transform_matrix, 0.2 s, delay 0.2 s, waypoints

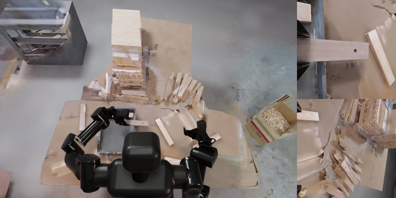R 361 -320 260, 79 25 -56, 30 -96 -1, 107. L 440 130 81, -2 -58 -81, -100 4 0, 42. Camera -89 -27 1428, 48 0 -88, 2 -100 1
right matrix: 0.536 0.295 0.791 0.361 0.157 -0.955 0.251 -0.320 0.829 -0.011 -0.559 0.260; gripper: 0.107
left matrix: -0.038 -0.999 -0.023 0.440 -0.811 0.044 -0.584 0.130 0.584 -0.004 -0.812 0.081; gripper: 0.042

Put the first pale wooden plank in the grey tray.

left matrix: -0.009 -1.000 -0.012 0.454 -0.808 0.014 -0.589 0.206 0.590 0.004 -0.808 0.076; gripper: 0.027
